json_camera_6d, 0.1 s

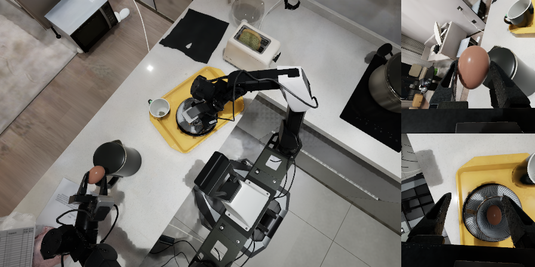R -21 -39 744, -51 47 72, -53 -83 16, 70. L -319 130 593, -6 -89 45, 66 30 69, 44. Camera 911, 0 -22 -98
{"right": {"position": [-0.021, -0.039, 0.744], "rotation": [-0.679, 0.298, -0.671, -0.528, -0.833, 0.164], "gripper": 0.070}, "left": {"position": [-0.319, 0.130, 0.593], "rotation": [0.750, -0.338, -0.569, 0.659, 0.302, 0.689], "gripper": 0.044}}

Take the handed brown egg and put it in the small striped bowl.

{"right": {"position": [-0.031, -0.033, 0.733], "rotation": [-0.633, 0.206, -0.746, -0.514, -0.833, 0.206], "gripper": 0.070}, "left": {"position": [-0.290, 0.114, 0.594], "rotation": [0.820, -0.249, -0.516, 0.573, 0.341, 0.745], "gripper": 0.038}}
